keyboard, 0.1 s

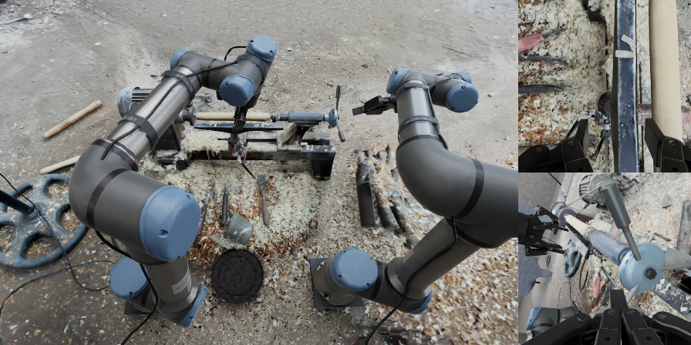R 340 745 665, -91 42 2, 40 84 38, 0. L -62 782 641, -27 96 1, 3 0 100, 52. Camera 1107, 2 87 50, 100 -2 0

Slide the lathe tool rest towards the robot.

L> f4 w2
